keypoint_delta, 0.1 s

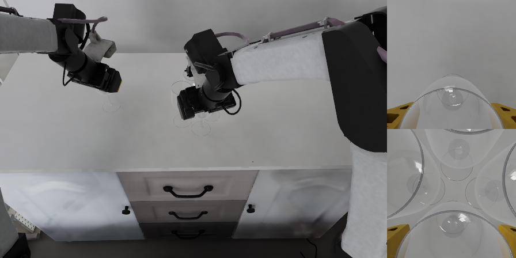R 28 509 488, -17 87 45, 94 0 35, 75. L -243 506 572, 17 88 45, 94 0 -34, 61. Camera 602, 1 78 63, 100 -1 0

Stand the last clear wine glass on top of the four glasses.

R501496499493499501501501503 L500500500491500504509500497
